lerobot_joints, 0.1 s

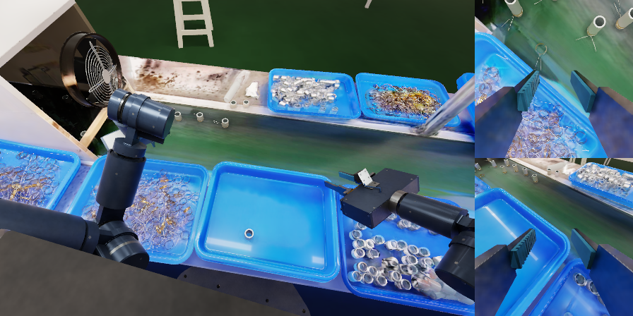R joints 119 -66 36 117 24 -63 -161, 490 -177 122, 53 56 -64, 72 -69 0, 48. L joints -100 -113 114 -114 44 118 -49, 485 404 78, 26 29 -92, 74 -67 0, 42. Torso joints 545. Base. Head 14 57. Camera 152 21 675, 52 12 -85, 24 -97 1
{"right_j1.pos": 118.5, "right_j2.pos": -66.1, "right_j3.pos": 35.7, "right_j4.pos": 117.0, "right_j5.pos": 23.9, "right_j6.pos": -63.0, "right_j7.pos": -160.7, "right_grip.pos": 52, "left_j1.pos": -100.4, "left_j2.pos": -112.5, "left_j3.pos": 113.8, "left_j4.pos": -114.1, "left_j5.pos": 44.3, "left_j6.pos": 118.4, "left_j7.pos": -48.9, "left_grip.pos": 45, "t1.pos": 545.4, "forward.pos": 0.0, "left.pos": 0.0, "turn_left.pos": 0.0, "pan.pos": 14.3, "tilt.pos": 57.2}

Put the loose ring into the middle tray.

{"right_j1.pos": 118.5, "right_j2.pos": -66.1, "right_j3.pos": 35.7, "right_j4.pos": 117.0, "right_j5.pos": 23.9, "right_j6.pos": -63.0, "right_j7.pos": -160.7, "right_grip.pos": 51, "left_j1.pos": -105.2, "left_j2.pos": -112.3, "left_j3.pos": 106.2, "left_j4.pos": -109.1, "left_j5.pos": 44.7, "left_j6.pos": 117.4, "left_j7.pos": -54.8, "left_grip.pos": 51, "t1.pos": 545.4, "forward.pos": -0.1, "left.pos": 0.0, "turn_left.pos": 0.0, "pan.pos": 14.2, "tilt.pos": 57.2}
